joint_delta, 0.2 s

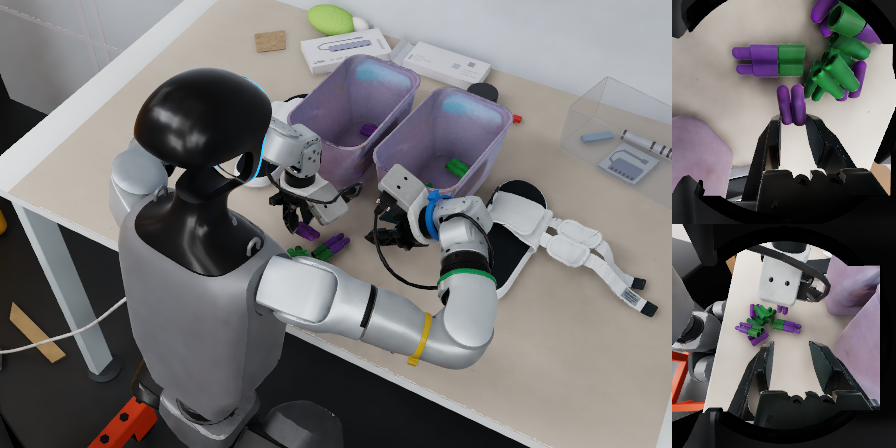R joints -44 -69 30 -10 41 22 69, 254 -90 111, 1 80 -60, 100 1 3, 41. L joints -93 39 -87 -12 -31 67 -58, 245 54 38, -6 2 -100, -98 20 6, 26. Camera -405 -450 929, 57 37 -74, 55 -83 0

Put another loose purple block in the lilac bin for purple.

R403569595497365475545501 L475628641455422528488474
